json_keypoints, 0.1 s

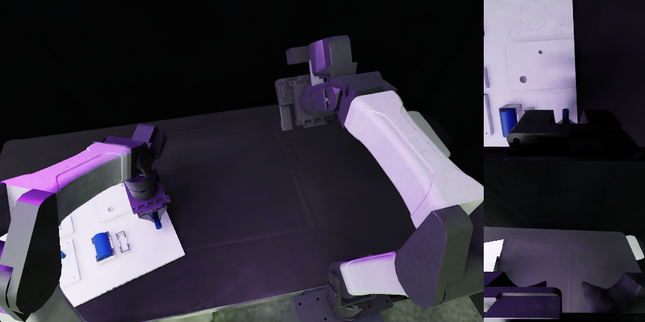R 336 -249 222, 74 1 -67, 0 -100 -1, 73. L 278 109 50, 25 5 -97, 17 -99 -1, 11. Camera -131 8 719, 61 -16 -78, -25 -97 0
{"right": {"points": [247.1, -249.5, 303.2, 335.8, -202.0, 222.9, 336.0, -295.1, 222.0]}, "left": {"points": [248.6, 103.5, 165.6, 281.0, 94.2, 49.4, 275.8, 124.8, 49.7]}}

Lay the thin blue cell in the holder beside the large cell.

{"right": {"points": [247.2, -249.5, 303.2, 335.8, -201.9, 222.8, 336.0, -295.1, 221.9]}, "left": {"points": [238.4, 134.0, 196.1, 269.0, 130.0, 79.7, 265.3, 149.6, 79.8]}}
